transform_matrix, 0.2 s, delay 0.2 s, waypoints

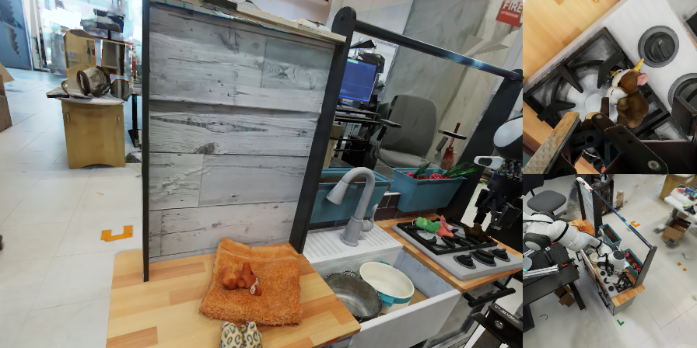R 598 -402 183, -2 0 -100, -77 63 1, 67. Camera 270 496 497, 84 -40 -37, -36 -92 16
matrix: -0.632 -0.774 -0.018 0.598 -0.775 0.633 0.000 -0.402 0.012 0.013 -1.000 0.183; gripper: 0.067

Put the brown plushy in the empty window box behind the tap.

matrix: -0.624 -0.781 -0.005 0.603 -0.781 0.624 -0.001 -0.406 0.004 0.003 -1.000 0.163
